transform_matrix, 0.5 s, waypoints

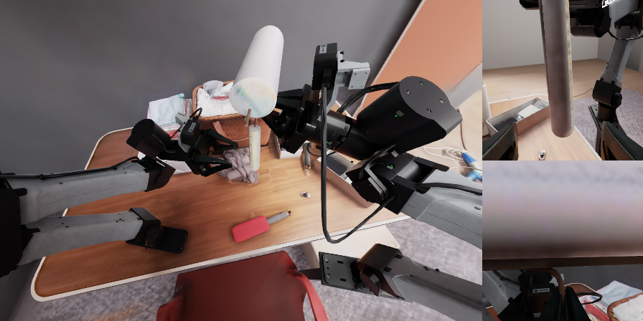R 184 -3 419, 16 95 27, 99 -16 -1, 4. L 180 63 277, -4 -100 9, -100 5 1, 58. Camera -47 -29 579, 56 16 -81, 17 -98 -8
right matrix: -0.037 0.987 0.157 0.184 -0.268 -0.162 0.950 -0.003 0.963 -0.007 0.270 0.419; gripper: 0.004
left matrix: 0.011 -0.999 -0.045 0.180 0.086 0.045 -0.995 0.063 0.996 0.007 0.086 0.277; gripper: 0.058

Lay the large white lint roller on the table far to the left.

right matrix: -0.036 0.986 0.160 0.184 -0.267 -0.164 0.950 -0.003 0.963 -0.008 0.270 0.419; gripper: 0.000
left matrix: 0.003 -0.999 -0.037 0.178 0.088 0.037 -0.995 0.013 0.996 0.000 0.088 0.284; gripper: 0.049
